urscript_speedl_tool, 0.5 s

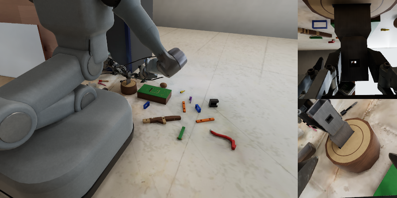R -108 632 1196, -47 64 61, 88 41 25, 101. L -159 620 1251, 77 44 -46, 50 2 86, 33. Camera 755, 0 56 83, 100 0 0

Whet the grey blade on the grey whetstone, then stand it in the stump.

speedl(in_tool([0.000, 0.000, 0.000, 0.00, 0.00, 0.00]), a=5) # right
rq_move(0) # right
speedl(in_tool([0.001, -0.001, 0.001, 0.00, 0.00, 0.01]), a=5) # left
rq_move(131) # left
